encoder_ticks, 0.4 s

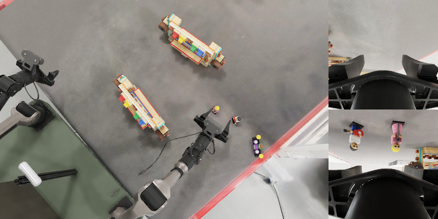R joints 0 124 -77 -31 -21 21, 589 -265 114, 88 18 -43, -22 97 -6, 83. L joints 14 45 -43 2 57 -2, 193 355 214, 59 17 -79, -27 96 0, 84. Camera 304 -226 1498, 10 10 -99, 74 -68 0
2046,3461,1175,1691,1815,2290,83,2207,2562,1564,2069,2699,2025,84

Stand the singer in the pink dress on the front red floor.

2037,3470,1185,1636,1704,2323,84,2207,2562,1564,2069,2699,2025,84
